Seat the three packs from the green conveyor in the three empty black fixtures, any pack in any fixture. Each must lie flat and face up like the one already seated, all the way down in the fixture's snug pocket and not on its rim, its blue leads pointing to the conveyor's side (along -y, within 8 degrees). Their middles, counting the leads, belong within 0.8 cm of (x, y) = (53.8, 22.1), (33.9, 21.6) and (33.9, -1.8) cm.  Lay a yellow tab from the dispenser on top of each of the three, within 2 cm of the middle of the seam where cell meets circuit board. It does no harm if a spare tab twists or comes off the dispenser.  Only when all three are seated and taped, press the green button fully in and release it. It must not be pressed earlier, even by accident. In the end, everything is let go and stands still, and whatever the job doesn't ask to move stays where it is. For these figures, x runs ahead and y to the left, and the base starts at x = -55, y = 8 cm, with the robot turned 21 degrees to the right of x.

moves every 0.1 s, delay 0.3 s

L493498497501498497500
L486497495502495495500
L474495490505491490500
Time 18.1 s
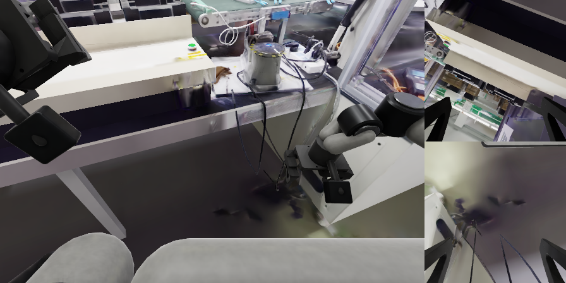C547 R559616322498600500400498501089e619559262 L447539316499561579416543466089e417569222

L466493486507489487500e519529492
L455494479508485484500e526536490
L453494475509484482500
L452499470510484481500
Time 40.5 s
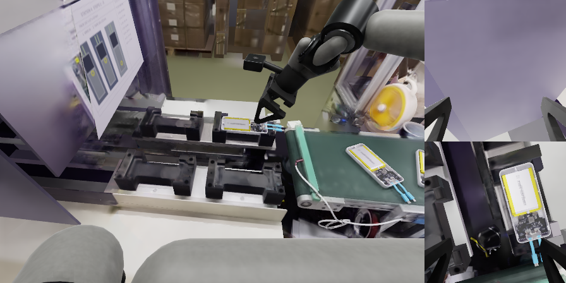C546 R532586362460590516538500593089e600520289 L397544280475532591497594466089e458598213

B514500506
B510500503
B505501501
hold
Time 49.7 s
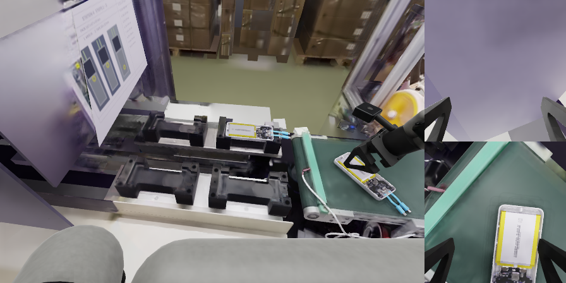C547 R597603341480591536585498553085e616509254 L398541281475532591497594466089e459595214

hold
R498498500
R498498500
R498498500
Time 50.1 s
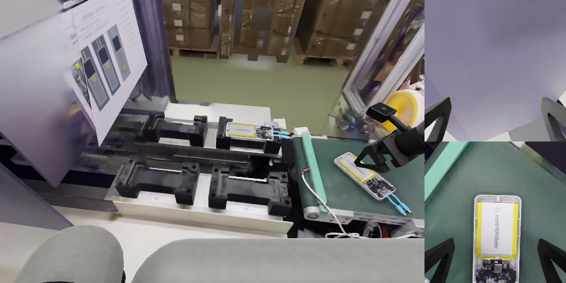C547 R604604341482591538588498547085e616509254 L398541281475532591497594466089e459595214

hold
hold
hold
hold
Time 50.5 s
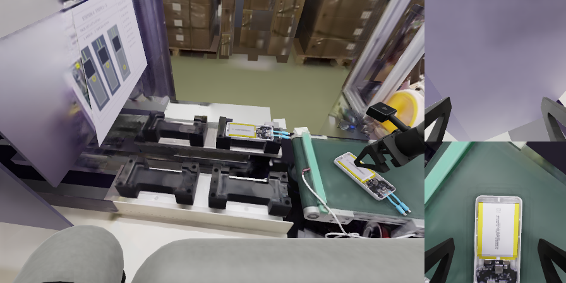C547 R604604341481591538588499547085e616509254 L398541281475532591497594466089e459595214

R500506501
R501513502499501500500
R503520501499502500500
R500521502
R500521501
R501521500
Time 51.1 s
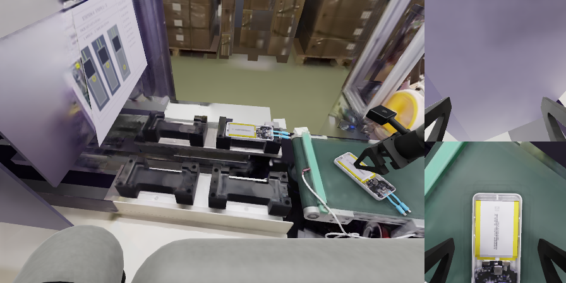C547 R605607341480591537589500546085e616511255 L398541281475532591497594466089e459595214

R500518500
R500516499
R501510499
R501505499
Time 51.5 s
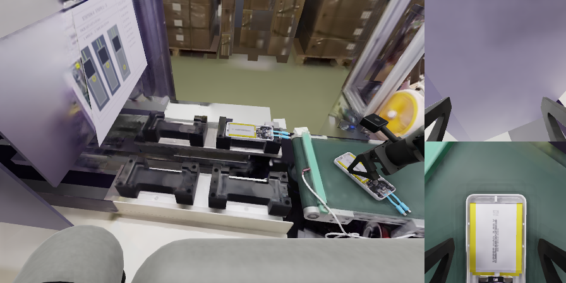C547 R604614342480590538589501545085e617514258 L398541281475532591497594466089e459595214

R502502499
R502501500
R502501500
R502501500
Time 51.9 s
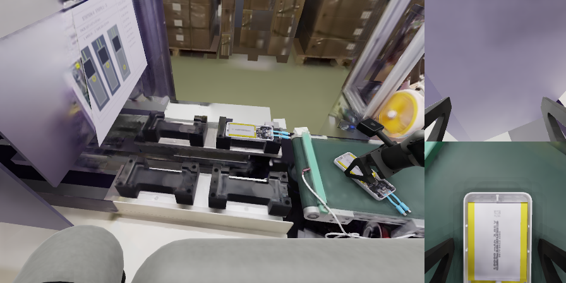C547 R604617342479590538589502545085e617516260 L398541281475532591497594466089e459595214

R500501499
hold
hold
hold
hold
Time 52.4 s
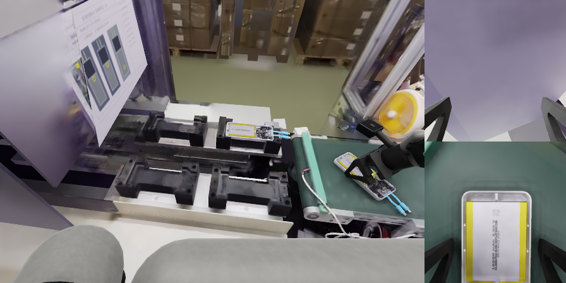C547 R605618342480591538589500546085e617516260 L398541281475532591497594466089e459595214

R500499500500501500470
R500499500500501500470
R499499500500501500483
R499499500500500500489
R500499500500500500489
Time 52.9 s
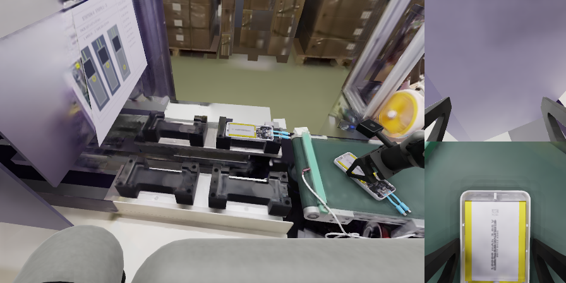C547 R605618342481591538589500545070e617516260 L398541281475532591497594466089e459595214

R500499499500500500489
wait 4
R500490499
R500480500
R497464502
R497453505501499500490
R482457505502494501490
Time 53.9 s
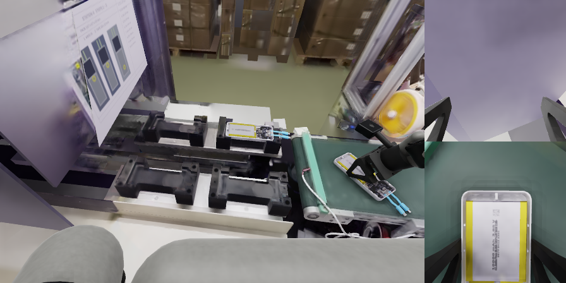C547 R604617341481591537589500546067e617515259 L398541281475532591497594466089e459595214

R470467504502491501490
R452481500501486501490
R443488498500483500490
R434492498500482500490
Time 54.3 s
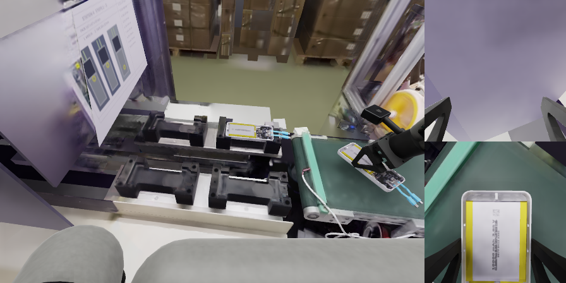C547 R600605341480591536587500549067e616510255 L398541281475532591497594466089e459595214

R433492498501482500490
R435492499502482500490
R435492499501483500490
R435494499501484499490
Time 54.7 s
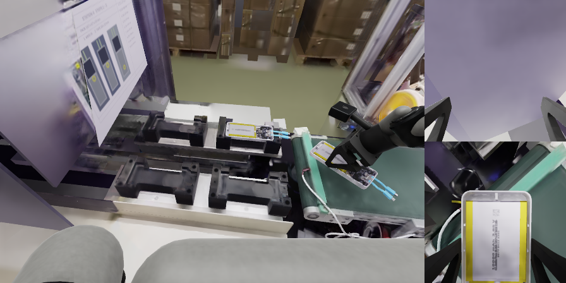C547 R577602339471591530575502567067e615510258 L398541281475532591497594466089e459595214

R432493499501485500490
R431493498501486501490
R430492499501486501490
R430492499502486501490
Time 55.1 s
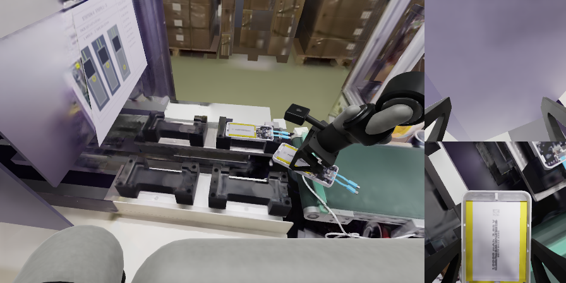C547 R549601336466592522556501583067e612516271 L398541281475532591497594466089e459595214

R431493499501486501490
R432493499501487501490
R431493499501487501490
R429493497501486501490
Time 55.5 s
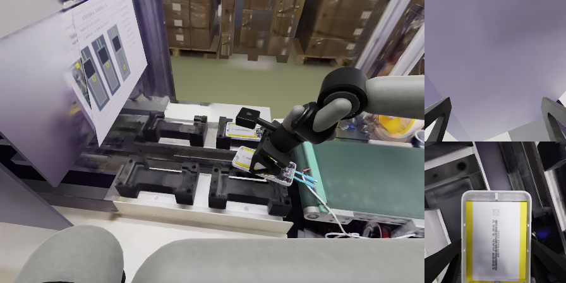C547 R526601334463591516542502591067e606523286 L398541281475532591497594466089e459595214

R429493496501486501490
R430495497501489502490
R431497498501491502490
R440501499501494501490
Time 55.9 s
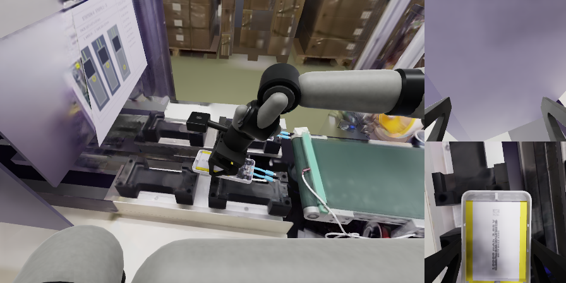C547 R497601332461592507523502597067e587531302 L398541281475532591497594466089e459595214

R447503498501496501490
R463503498
R474502499
R488499501
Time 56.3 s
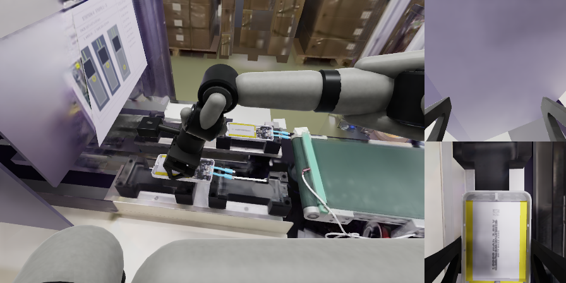C547 R476602331460591504514502599067e571536310 L398541281475532591497594466089e459595214

R497499503
R499498502
R499497502
R499497502
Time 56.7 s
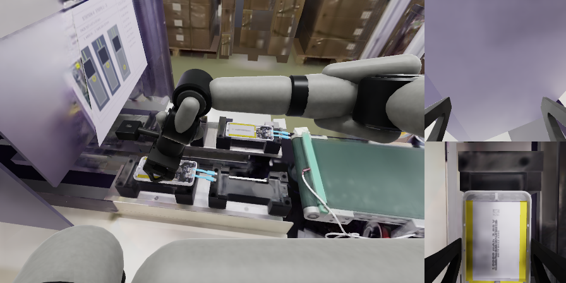C547 R468604331459591504513502599067e563539312 L398541281475532591497594466089e459595214

R499497502
R499498502
R499498502
R499498501
R500498501
R500498501
R500498501
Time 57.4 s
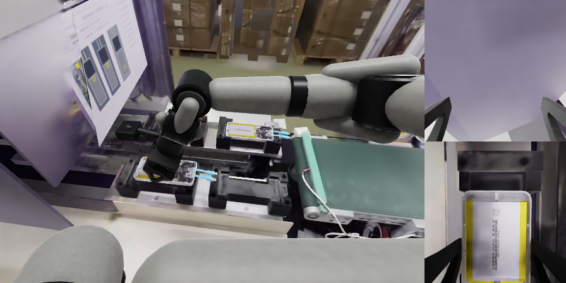C547 R468604331459591504513501599067e562539312 L398541281475532591497594466089e459595214

R500498501
R500498501
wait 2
R495501501
R490503502
R487504500
R486505497
R491507497
R496508496
R498505495
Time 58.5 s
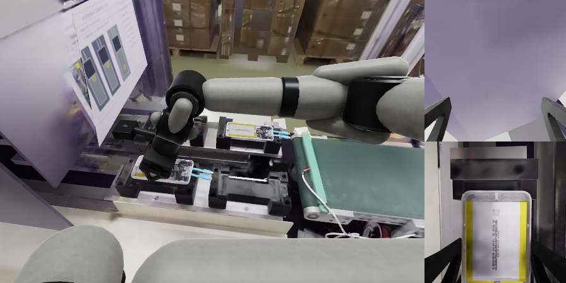C547 R465605332459591505514500599067e559540312 L398541281475532591497594466089e459595214

R498502496
R497500496
R497500496
R498500496
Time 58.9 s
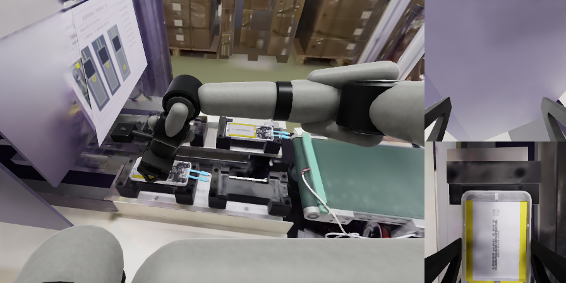C547 R464607333460591505514500599067e558541313 L398541281475532591497594466089e459595214

R498500497
R499500497
hold
hold
hold
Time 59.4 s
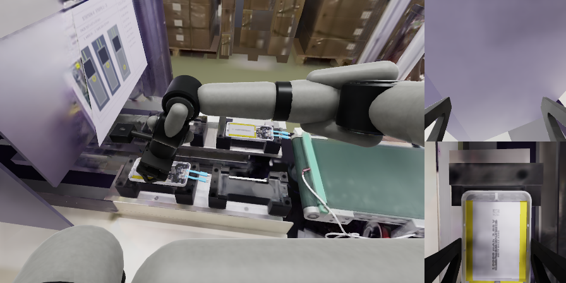C547 R463607332459591505514501599067e558541313 L398541281475532591497594466089e459595214

R499500499501500501490
R499502498
R500504498
R501504502
R501504502
R501503501
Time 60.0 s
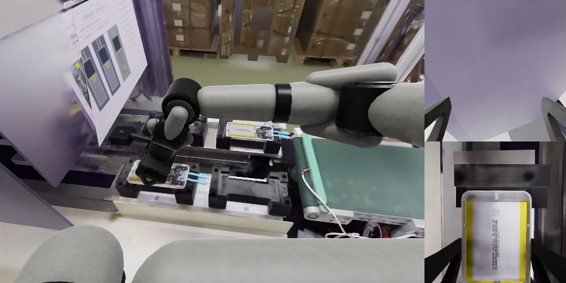C547 R463608331458591504513501599067e558542312 L398541281475532591497594466089e459595214

R502503501
R501504501
R501505501
R501503501
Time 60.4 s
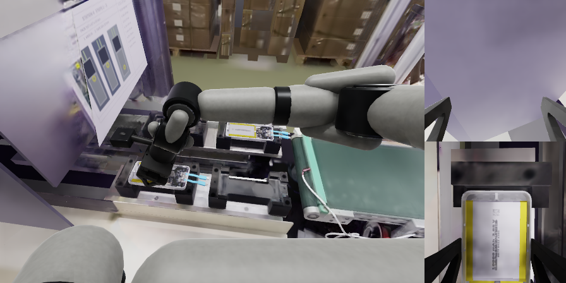C547 R463610331458591505513501599067e558543312 L398541281475532591497594466089e459595214

R500502501
R499503501
R500504501
R501504500
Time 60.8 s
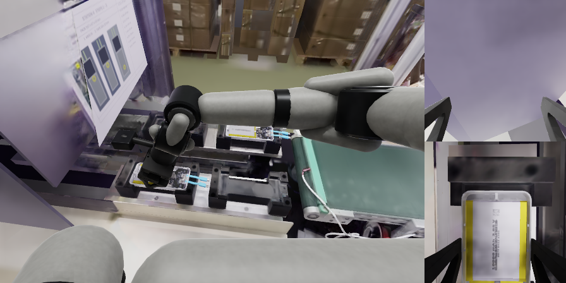C547 R463611331458591505513501599067e558543312 L398541281475532591497594466089e459595214

R502504500
R500500500
hold
hold
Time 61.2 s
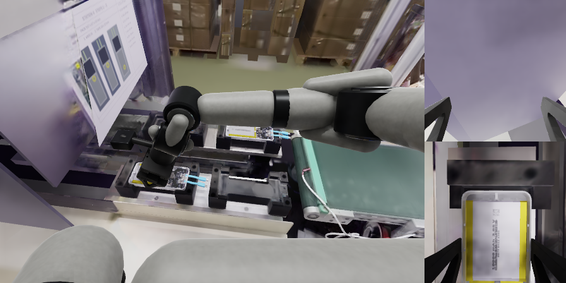C547 R462611331458590506513500599067e557543312 L398541281475532591497594466089e459595214

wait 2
R501500500500500500524
R501500500500500500524
R501500500500500500519
hold
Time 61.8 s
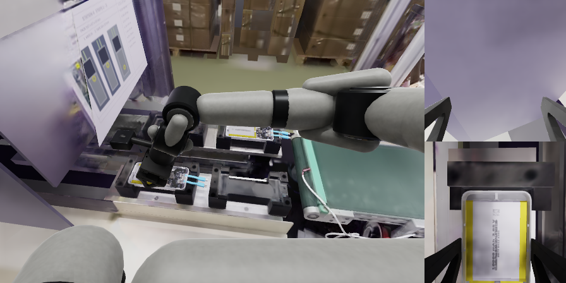C547 R462611331458590506513500599069e557543312 L398541281475532591497594466089e459595214

hold
hold
hold
R501490500
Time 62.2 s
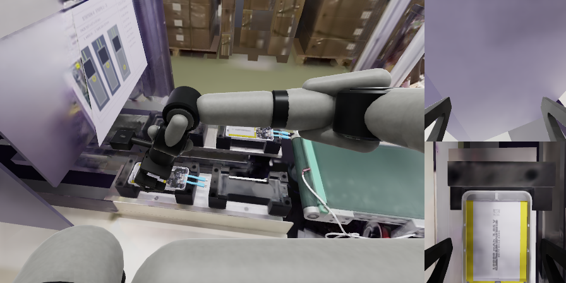C547 R462611331458590505513500599089e557543312 L398541281475532591497594466089e459595214

R502481500
R509471501500502500500
R515466505501504501500
R530477505502508500500
R542489505502512500500
R556497504502516500500
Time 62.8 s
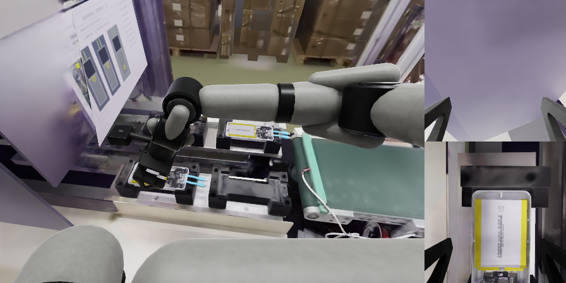C547 R463605330457590505513501599089e560541312 L398541281475532591497594466089e459595214

R563499504502519501500
R569496508504520499500e529403469
R567487516507520499500
R562485513506519501500
